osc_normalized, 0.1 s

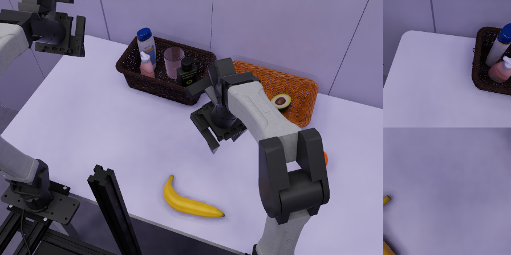R 267 -106 154, 17 25 -95, 82 -57 0, 63. L 341 359 255, 69 12 -72, 17 -99 0, 72. Camera -271 -223 982, 55 21 -81, 35 -94 -1

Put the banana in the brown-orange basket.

[-0.162, 0.055, -0.029, -0.031, 0.010, 0.165, -0.81, 0.000, 0.000, 0.000, 0.000, 0.000, 0.000, -1.00]
